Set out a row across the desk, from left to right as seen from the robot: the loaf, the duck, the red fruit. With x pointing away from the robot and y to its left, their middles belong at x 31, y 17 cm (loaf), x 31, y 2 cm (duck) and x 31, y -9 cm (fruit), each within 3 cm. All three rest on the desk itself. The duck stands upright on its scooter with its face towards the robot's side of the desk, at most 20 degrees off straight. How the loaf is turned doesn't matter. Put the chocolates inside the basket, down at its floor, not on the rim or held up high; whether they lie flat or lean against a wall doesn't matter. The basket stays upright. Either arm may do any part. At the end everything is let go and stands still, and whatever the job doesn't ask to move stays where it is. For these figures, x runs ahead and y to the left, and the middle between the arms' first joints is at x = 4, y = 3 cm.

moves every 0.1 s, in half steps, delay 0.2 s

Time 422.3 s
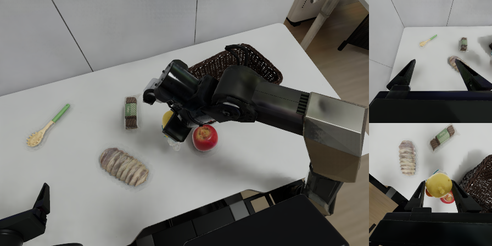C565 R495631307456587523545499589054 L423615264473550582595500532091

R498542489500490500490
R499532491
R500526494
R499520496
R500516494
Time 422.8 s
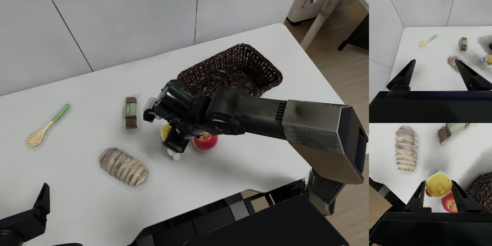C565 R493643305455587519537500593054 L423615264473550582595500532091

R499508496501496503490
R499508496
R499506496
R499508496
R499508496
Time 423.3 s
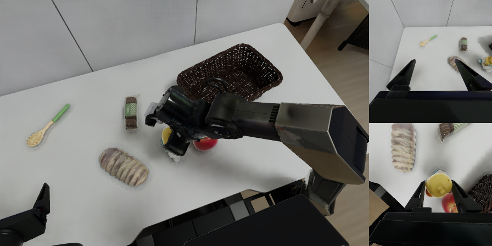C565 R494647305454587518536499593054 L423615264473550582595500532091

R498502495499500502532
R498500495499500502532
R499500496500500500527
R499498496500500500507
R499498496
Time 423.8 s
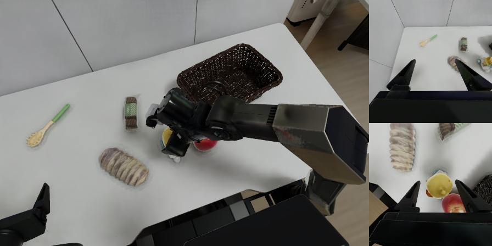C565 R493649305454587518536499593081 L423615264473550582595500532091

R499498496
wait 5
R491466507506508502500
R483430517509518503500
R458440534514524507500
R445474546516528508500
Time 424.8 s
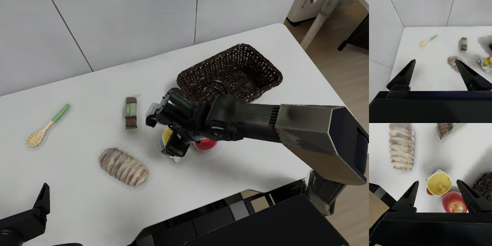C565 R493645305455587522540498591085 L423615264473550582595500532091

R444518548513530505507
R446536548513530505507
R447540547514530507500
R448540543516532510500
R451542542515532512500
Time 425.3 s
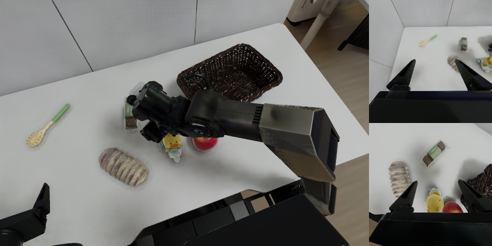C565 R482639316457578546564491576091 L423615264473550582595500532091

R449544541515530512500
R453544542514530514500
R451544542514528514500
R453546540513524511500
R457544535509520510500
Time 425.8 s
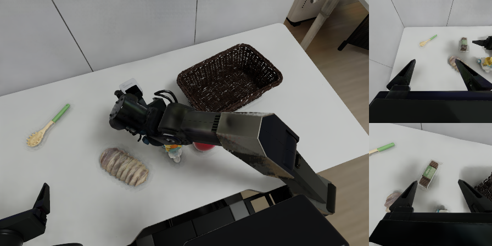C565 R471644328463563568585493553091 L423615264473550582595500532091

R466540530507516509500
R481530517503508503500
R484526513502506501500
R484518515503508503500
R483516517503508503500
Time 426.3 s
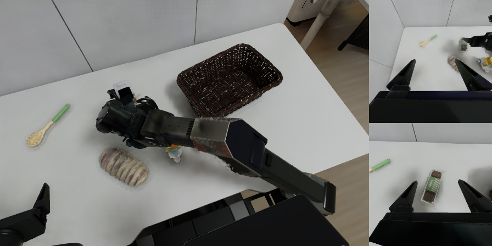C565 R463650334469556577592497540091 L423615264473550582595500532091

R486524514
R487522512502504501500
R491520514502506501500
R491518514502506501500
R488516515502504501500
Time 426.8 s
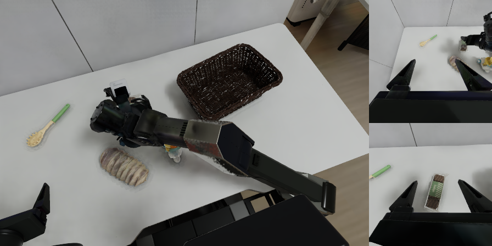C565 R460651337471553580594499535091 L423615264473550582595500532091

R494516511
R500516506
R501510504
R501506504
R501506504
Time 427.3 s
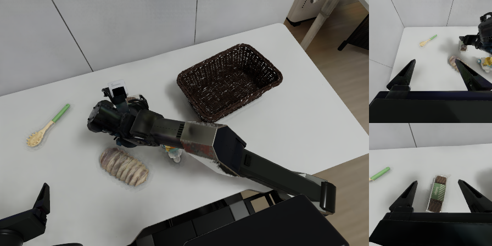C565 R458653338472552581594500533091 L423615264473550582595500532091

R503508503
R501504503
hold
hold
hold
